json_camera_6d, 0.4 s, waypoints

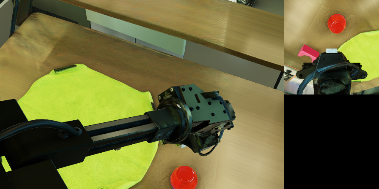R 70 66 638, -15 29 94, -92 31 -24, 24. Camera 640, 0 -58 -81
{"arm": {"position": [0.070, 0.066, 0.638], "rotation": [0.362, 0.904, -0.227, -0.921, 0.308, -0.238], "gripper": 0.024}}

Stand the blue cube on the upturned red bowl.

{"arm": {"position": [0.066, 0.094, 0.628], "rotation": [0.312, 0.918, -0.245, -0.943, 0.267, -0.198], "gripper": 0.000}}
